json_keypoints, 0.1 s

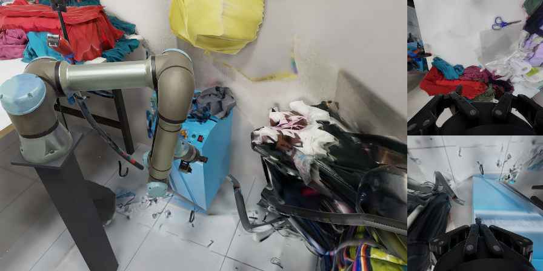R 385 -700 -374, 60 -19 -78, 31 95 1, 0. L 374 323 426, 48 -2 -88, 3 100 -1, 87. Camera -635 -864 652, 75 11 -65, 13 -99 -1
{"right": {"points": [312.7, -677.3, -281.2, 381.6, -709.4, -374.6, 387.8, -690.2, -374.4]}, "left": {"points": [316.4, 325.8, 530.6, 375.8, 376.8, 425.0, 372.8, 269.6, 426.0]}}

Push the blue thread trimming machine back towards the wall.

{"right": {"points": [315.8, -683.0, -276.5, 385.3, -715.2, -369.4, 391.3, -696.2, -369.3]}, "left": {"points": [316.4, 325.8, 530.6, 375.8, 376.9, 425.0, 372.8, 269.6, 426.0]}}
